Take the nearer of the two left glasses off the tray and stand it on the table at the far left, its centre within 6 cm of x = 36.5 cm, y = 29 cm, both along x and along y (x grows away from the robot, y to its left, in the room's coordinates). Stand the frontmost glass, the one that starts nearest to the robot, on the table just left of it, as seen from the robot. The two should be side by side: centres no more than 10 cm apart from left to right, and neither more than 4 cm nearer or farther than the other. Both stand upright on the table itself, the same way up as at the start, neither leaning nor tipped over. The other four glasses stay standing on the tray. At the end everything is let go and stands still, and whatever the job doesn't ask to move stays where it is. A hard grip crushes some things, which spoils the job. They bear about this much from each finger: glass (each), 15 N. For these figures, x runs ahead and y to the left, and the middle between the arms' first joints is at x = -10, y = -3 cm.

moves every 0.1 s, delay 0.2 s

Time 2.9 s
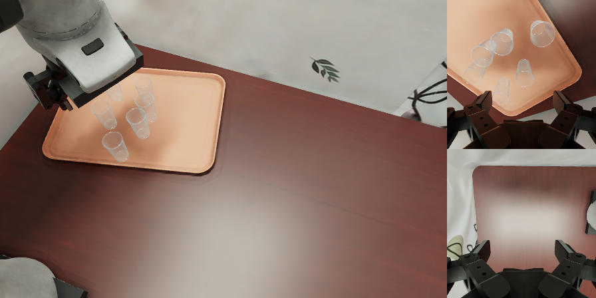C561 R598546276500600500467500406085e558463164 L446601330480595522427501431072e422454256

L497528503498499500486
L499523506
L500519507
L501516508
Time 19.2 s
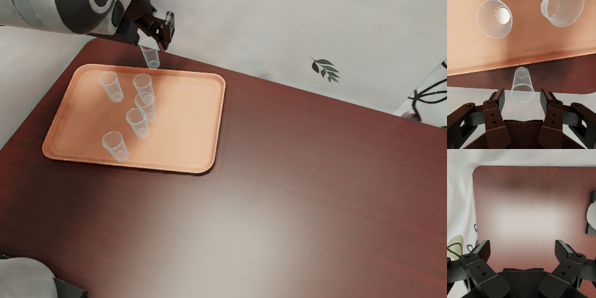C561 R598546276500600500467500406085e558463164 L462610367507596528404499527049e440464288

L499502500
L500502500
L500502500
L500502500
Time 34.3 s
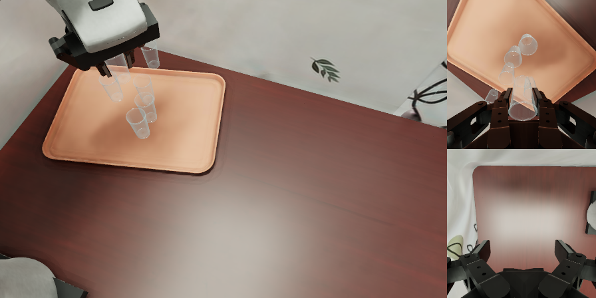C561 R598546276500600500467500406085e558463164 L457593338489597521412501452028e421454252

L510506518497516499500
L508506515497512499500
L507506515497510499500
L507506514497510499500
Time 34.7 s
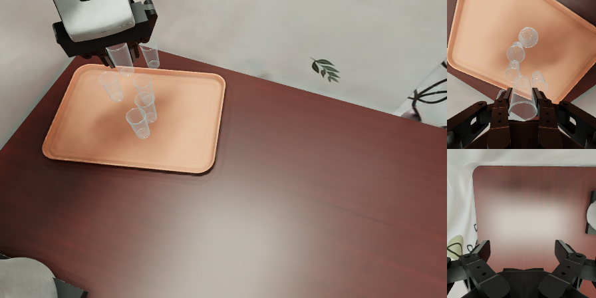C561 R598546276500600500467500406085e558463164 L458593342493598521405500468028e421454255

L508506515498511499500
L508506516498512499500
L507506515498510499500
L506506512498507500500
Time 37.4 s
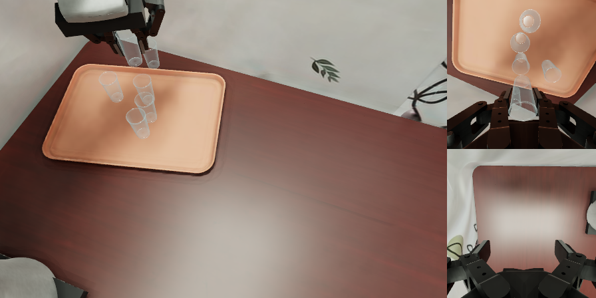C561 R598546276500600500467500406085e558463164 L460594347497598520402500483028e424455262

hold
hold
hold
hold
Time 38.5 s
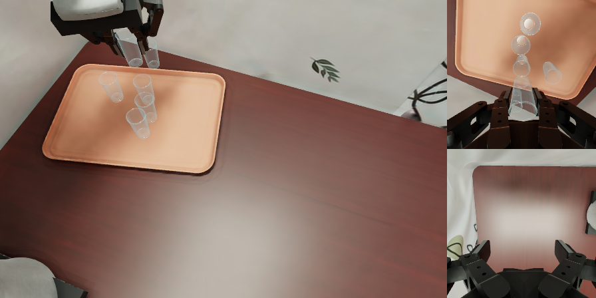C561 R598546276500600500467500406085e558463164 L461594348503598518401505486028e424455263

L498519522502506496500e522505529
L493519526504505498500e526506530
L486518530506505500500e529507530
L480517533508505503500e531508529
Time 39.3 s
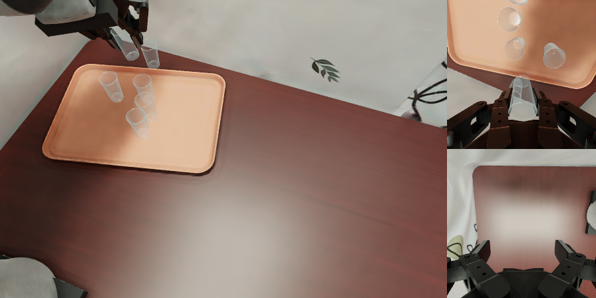C561 R598546276500600500467500406085e558463164 L454600357510596525401512495028e431457271

L471506524508503511500e530509517
L476504521507502510500e526508514
L482503518505501508500e522507512
L489502515504501506500e518506509
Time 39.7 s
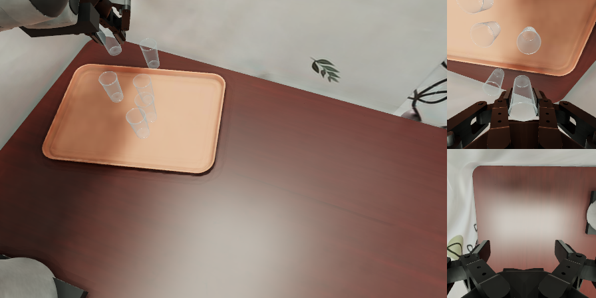C561 R598546276500600500467500406085e558463164 L446601361505595531400506498028e436458275

L494502513503501505500
L497501511503501504500
L499502510502500504500
L500502509502500504500
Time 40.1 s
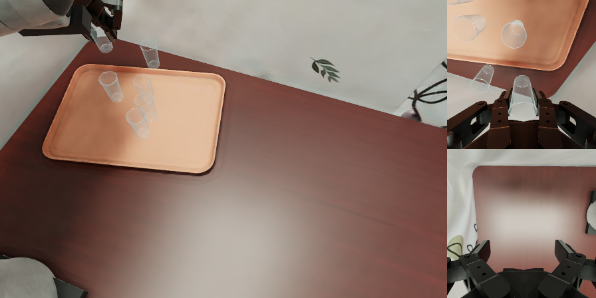C561 R598546276500600500467500406085e558463164 L443601363502594533400503499028e438459276

L500502509502500503500
L499502508502500503500
L498502506
L498501504
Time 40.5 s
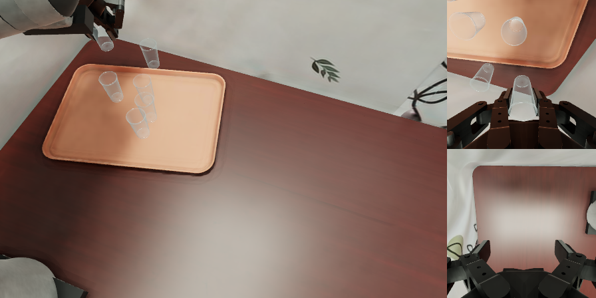C561 R598546276500600500467500406085e558463164 L444601364501594534400501499028e440459277

L498500502
hold
hold
hold
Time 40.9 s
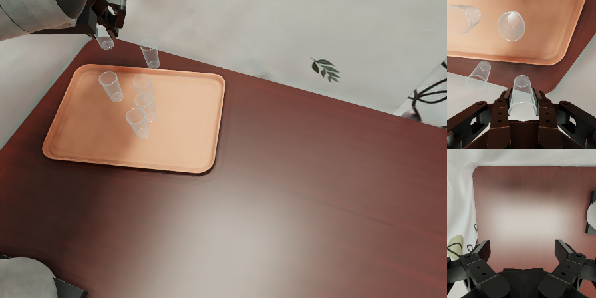C561 R598546276500600500467500406085e558463164 L443602365499594535400499499028e442460278

L501499498
L502499498
L502499498
L502498499
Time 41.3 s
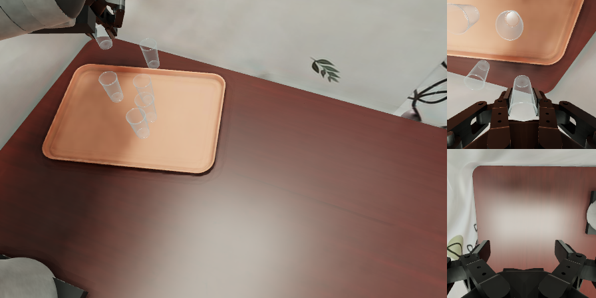C561 R598546276500600500467500406085e558463164 L443602365499594534400499499028e442460278

L501498499
L501498499
L501498499
L501499499
hold
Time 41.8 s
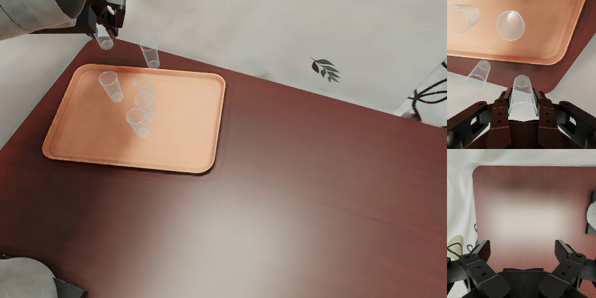C561 R598546276500600500467500406085e558463164 L443602365499594535400500499028e441460278

L500500498
L499501498
L499501498
L499501498
hold
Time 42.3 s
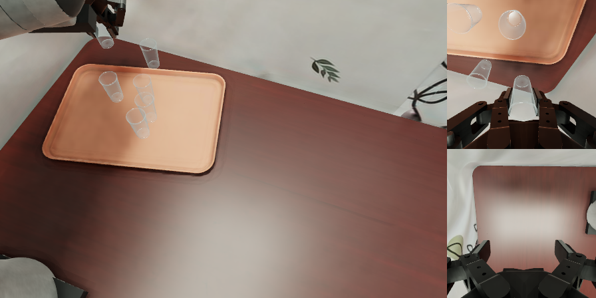C561 R598546276500600500467500406085e558463164 L443602365500594535400500499028e441460278

hold
hold
hold
hold
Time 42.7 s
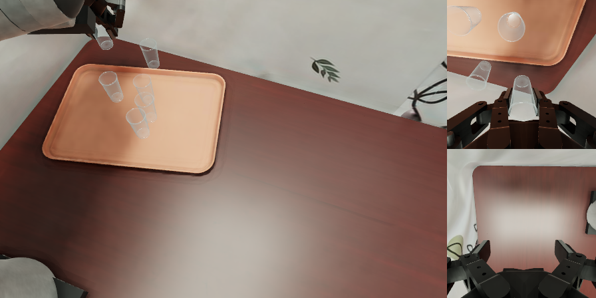C561 R598546276500600500467500406085e558463164 L443602365500594534400500499028e441460278

L501511507
L502520512
L501521513e498512532
L500527515e499516539
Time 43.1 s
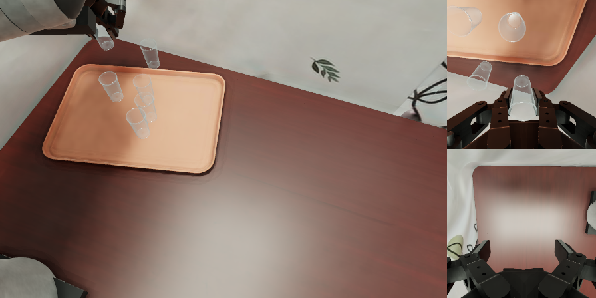C561 R598546276500600500467500406085e558463164 L444602365500594535400500500028e440460279

L499532515
L501534514
L502529511
L503527509
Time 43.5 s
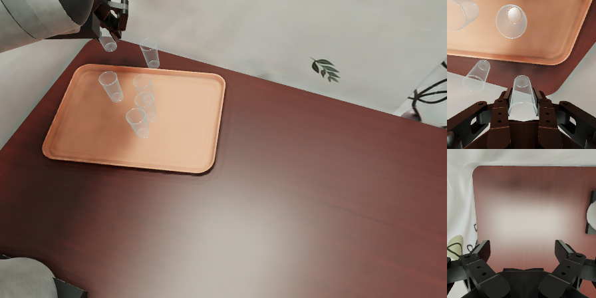C561 R598546276500600500467500406085e558463164 L443607367500593536400501499028e438462285

L504524507
L504523506
L503523506
L503520505
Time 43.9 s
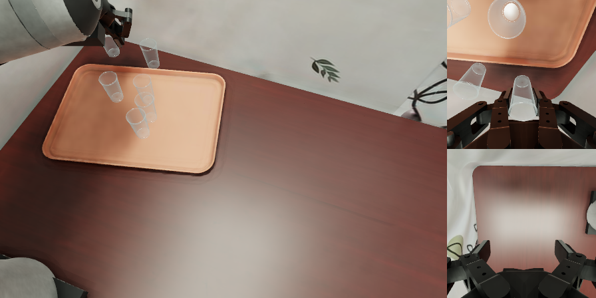C561 R598546276500600500467500406085e558463164 L443611368500594535400500501028e438465291

L503520505
L504521504
L504520504
L504518504499497499500
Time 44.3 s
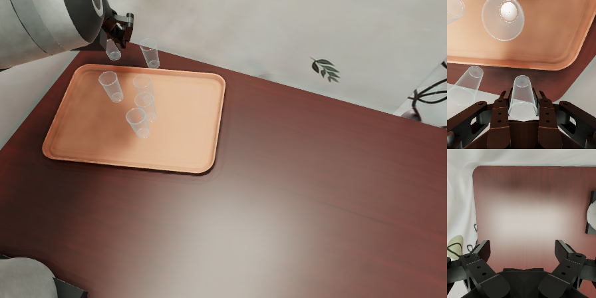C561 R598546276500600500467500406085e558463164 L443613369500594535400499501028e437466294

L504516504499497499500
L504514504
L504512503
L504512503
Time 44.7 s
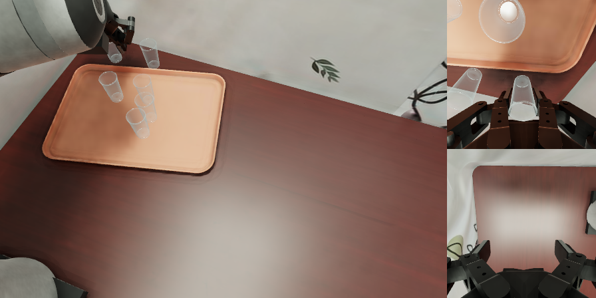C561 R598546276500600500467500406085e558463164 L443614369499594535400499501028e437467296

L503511503
L502509502
L501505502
hold
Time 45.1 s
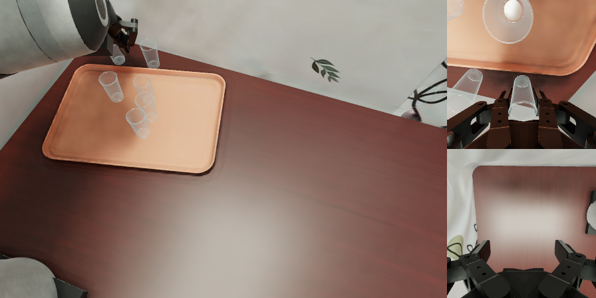C561 R598546276500600500467500406085e558463164 L444617369500594535400500499028e438469297

hold
L499499498
L499499498
L499499498
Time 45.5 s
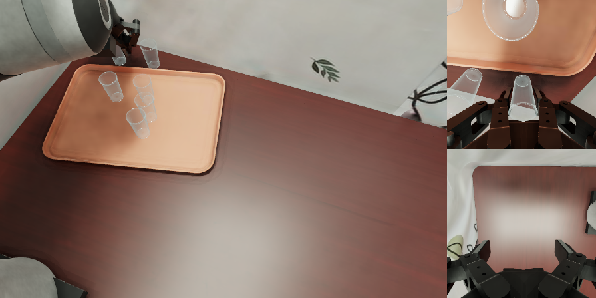C561 R598546276500600500467500406085e558463164 L444618370500594535400500498028e438470299

L499500498
L499500498
L499499498e503498496
L499500498e503498496
L499499497
L499499496
L501499496
L501498497
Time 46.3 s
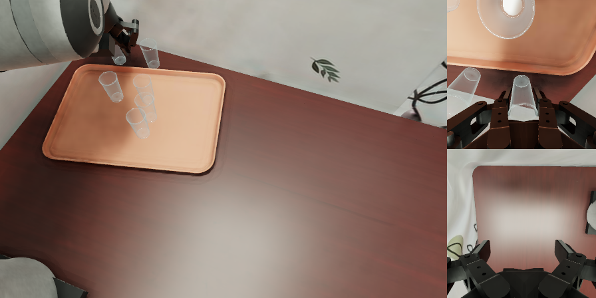C561 R598546276500600500467500406085e558463164 L444618370500594535400500498028e438470299

L501498498
L501498498
L500498499
L500498500
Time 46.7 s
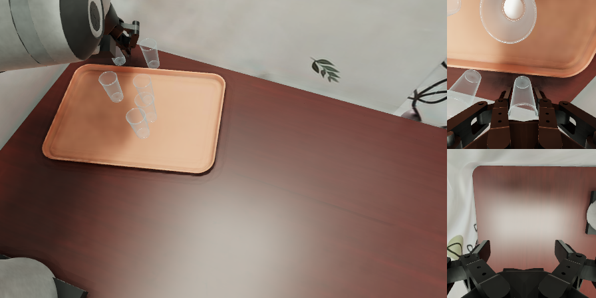C561 R598546276500600500467500406085e558463164 L444618370499594535400500498028e439470298

L500498501
L500498502
L500498502
L500498502
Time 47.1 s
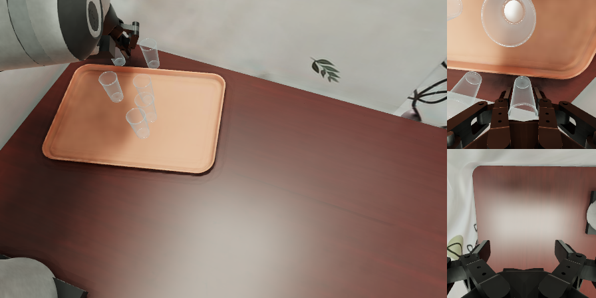C561 R598546276500600500467500406085e558463164 L444618369500594534400500498028e439469298

L500499502
hold
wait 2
L500500501500500500514
L500500501500500500514
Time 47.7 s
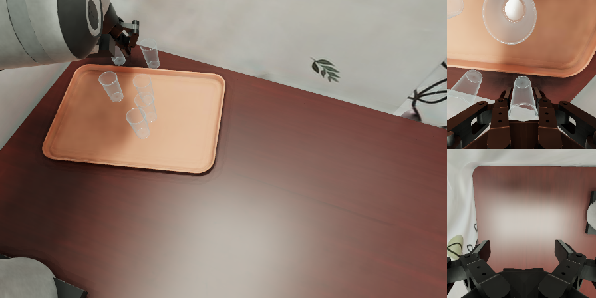C561 R598546276500600500467500406085e558463164 L444617370500594534400500498028e439469298

L500500501500500500511
hold
hold
hold
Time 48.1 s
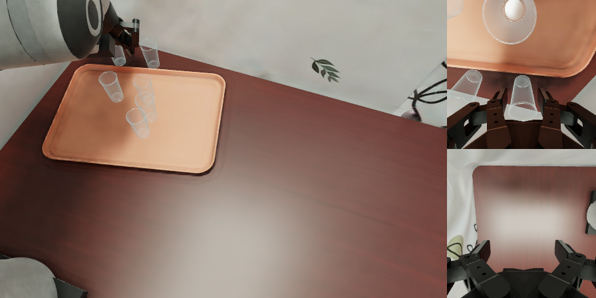C561 R598546276500600500467500406085e558463164 L444617370500594534400500498042e439469297

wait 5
L500494496
L500488492
L500476485
L500467478
L501457469
L501459469
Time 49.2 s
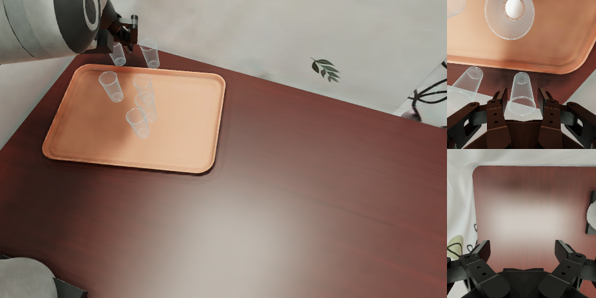C561 R598546276500600500467500406085e558463164 L444614369499594534400500497042e439466292

L503465471e501478445
L505474474
L505485480
L503493486
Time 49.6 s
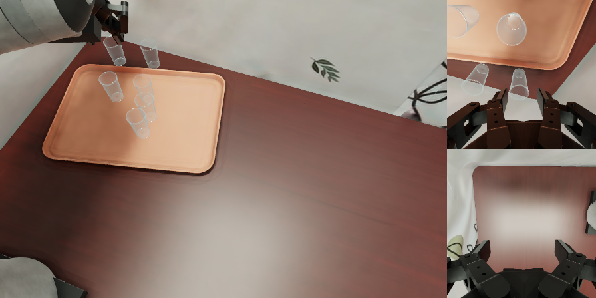C561 R598546276500600500467500406085e558463164 L444603363499594535400500497042e441461280

L500498491
L497499495
L496500496e496499498
L496500497
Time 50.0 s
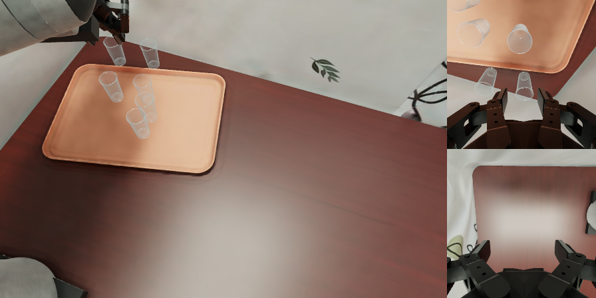C561 R598546276500600500467500406085e558463164 L445601360500594534400501498042e442459275

L497500498
hold
hold
L501498501
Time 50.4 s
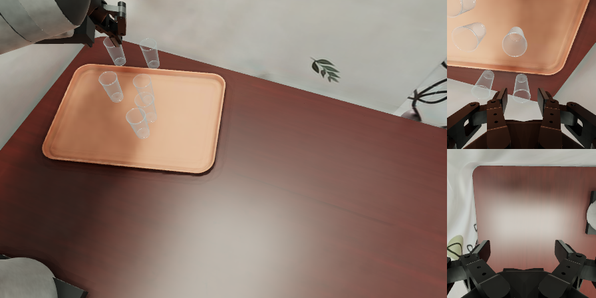C561 R598546276500600500467500406085e558463164 L444602360500594534400500499042e441459274

hold
hold
hold
hold
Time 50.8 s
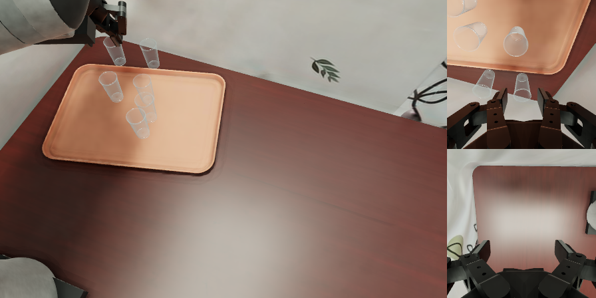C561 R598546276500600500467500406085e558463164 L444601360500594535400500499042e441459274

hold
hold
hold
hold
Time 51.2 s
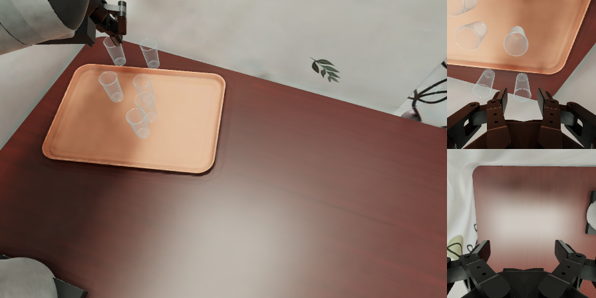C561 R598546276500600500467500406085e558463164 L444601360500594535400500498042e441459274

hold
hold
hold
hold
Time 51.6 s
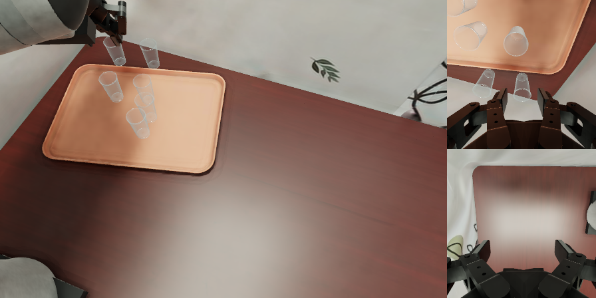C561 R598546276500600500467500406085e558463164 L444601360500594535400500498042e441459274

hold
hold
hold
hold
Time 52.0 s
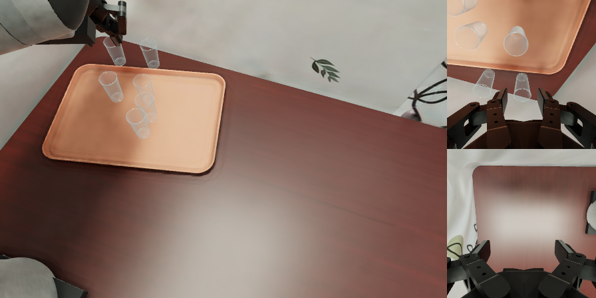C561 R598546276500600500467500406085e558463164 L444601360500594535400500498042e441459274

done
